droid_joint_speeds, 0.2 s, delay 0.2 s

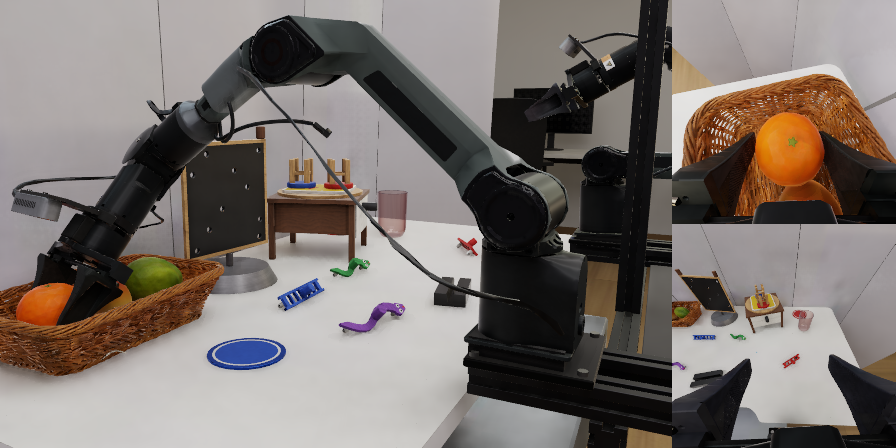R joints 2 0 -28 -2 60 -1, 117 -306 280, 87 3 -50, 6 -100 4, 100. L joints -1 142 -103 49 58 -106, 499 440 52, 15 63 -76, 97 -22 0, 78. Camera -123 877 282, 48 -86 -18, -87 -49 0

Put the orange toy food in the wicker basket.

[-0.05, 0.47, 0.00, 0.31, -0.41, -0.31, 0.00, -0.06, -0.13, 0.04, -0.07, 0.07, 0.08, 0.17]
